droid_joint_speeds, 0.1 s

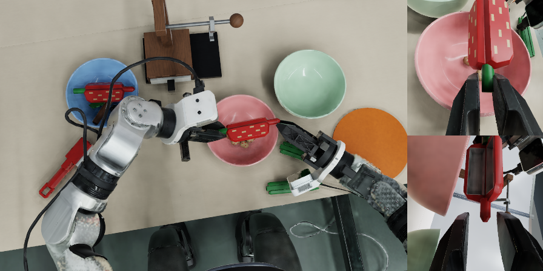R joints -17 -64 37 2 -60 -13 -45, 286 -128 89, 64 76 9, -30 15 94, 25. L joints -63 40 -41 8 -34 41 -63, 287 -20 78, -11 -80 -58, -98 -2 20, 10. Camera 146 27 816, 19 -2 -98, -12 -99 0

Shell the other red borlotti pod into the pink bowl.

[0.09, -0.10, -0.03, 0.00, 0.02, -0.02, -0.10, 0.68, 0.00, 0.00, 0.00, 0.00, 0.00, 0.00, 0.00, 1.00]
